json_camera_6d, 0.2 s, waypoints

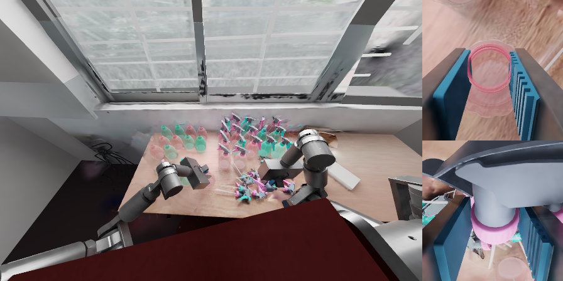R 264 202 557, -7 70 71, -99 1 -11, 30. L -20 186 646, 46 30 84, 53 66 -53, 23. Base. Head -11 51. Camera 754, 0 -62 -78
{"right": {"position": [0.264, 0.202, 0.557], "rotation": [0.079, 0.710, -0.700, -0.994, 0.006, -0.105], "gripper": 0.030}, "left": {"position": [-0.020, 0.186, 0.646], "rotation": [0.715, -0.685, -0.141, 0.530, 0.662, -0.530], "gripper": 0.023}, "base": [0.000, 0.000, 0.000], "head": [-0.200, 0.898]}

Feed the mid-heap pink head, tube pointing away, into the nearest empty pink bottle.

{"right": {"position": [0.264, 0.202, 0.557], "rotation": [0.077, 0.711, -0.699, -0.995, 0.005, -0.105], "gripper": 0.023}, "left": {"position": [-0.021, 0.186, 0.645], "rotation": [0.719, -0.682, -0.134, 0.529, 0.663, -0.530], "gripper": 0.016}, "base": [0.000, 0.000, 0.000], "head": [-0.200, 0.898]}
